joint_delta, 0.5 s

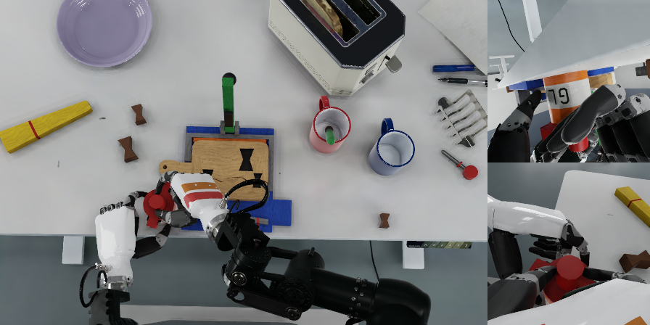R joints 42 4 15 79 -85 -15 -41, 354 127 87, -6 84 -53, 99 12 8, 26, tips -50 108 195, -57 156 213, -54 106 159, -75 108 152, -95 111 146. L joints 11 0 -52 -77 139 38 24, 347 137 27, 59 -72 -38, 80 57 18, 64, tips 33 96 188, 36 189 197, 42 129 142, 58 138 132, 77 145 123. Camera 166 -37 1260, 22 1 -97, 3 -100 0

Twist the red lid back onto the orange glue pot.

R500500500500500500500474t500500500i500500500 L548551495412497483513506t500501500i500499500r500500500
